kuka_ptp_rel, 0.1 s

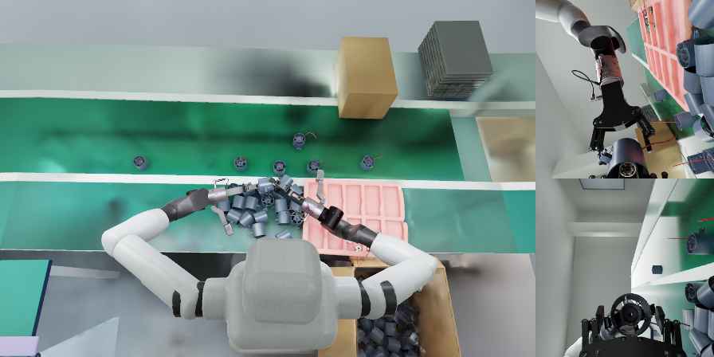R joints 23 49 -68 -103 131 2 21, 397 13 215, 54 84 0, 0 0 -100, 69. L joints -63 54 110 -86 53 -15 51, 392 58 213, 21 -98 0, 25 6 -97, 23. Camera 32 29 1347, 32 0 -95, 0 -100 -1

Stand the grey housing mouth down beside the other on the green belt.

R: PTP_REL {A1 -0.87, A2 -0.43, A3 1.38, A4 0.14, A5 -0.73, A6 0.63, A7 -0.60}
R: GRIP(70.6)
L: GRIP(0.0)
